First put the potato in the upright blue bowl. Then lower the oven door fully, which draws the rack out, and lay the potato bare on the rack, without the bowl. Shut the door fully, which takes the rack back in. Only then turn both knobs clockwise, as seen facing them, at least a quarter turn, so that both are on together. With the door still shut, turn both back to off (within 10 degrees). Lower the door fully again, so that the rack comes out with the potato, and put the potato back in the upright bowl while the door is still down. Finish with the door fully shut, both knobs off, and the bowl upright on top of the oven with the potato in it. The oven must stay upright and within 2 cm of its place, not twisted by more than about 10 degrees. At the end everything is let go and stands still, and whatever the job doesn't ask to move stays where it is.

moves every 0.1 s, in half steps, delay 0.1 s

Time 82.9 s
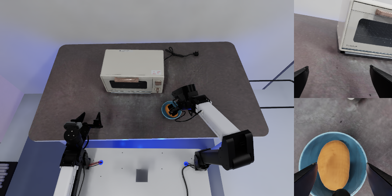C560 R546706356468587539584507554068 L430699344515521597597479489088

R519494512504498518462
R523496512504500518475
R511496505503498513493
R509498505502498510500
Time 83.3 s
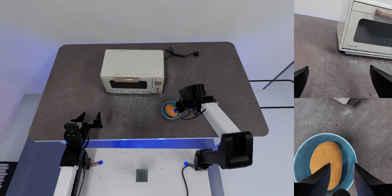C560 R550705358459582541583515554031 L430699344515521597597479489088

R511498505503498511500
R512500506503500511500
R509498505502500510500
R509498505502498510500
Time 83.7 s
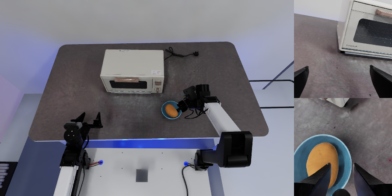C560 R553705359454578542582520553031 L430699344515521597597479489088

R511498505501498512500
R507498504503498508500
hold
hold
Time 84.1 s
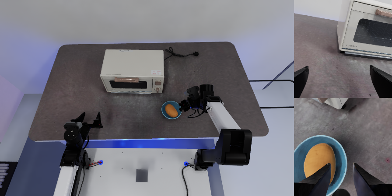C560 R555705360450576542581523554031 L430699344515521597597479489088

hold
hold
R494520504499500502488
R490538506500500500488
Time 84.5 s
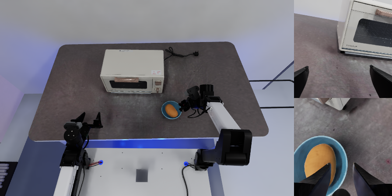C560 R554706360450575543581523554028 L430699344515521597597479489088

R487542507500500500494
R494524508
R498518508
R497522505
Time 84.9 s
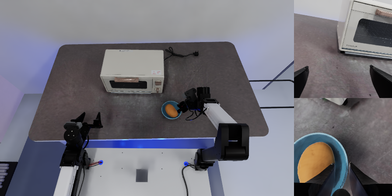C560 R553712361449575542580523555020 L430699344515521597597479489088

R496524503
R497520505
R499518506
R500516504
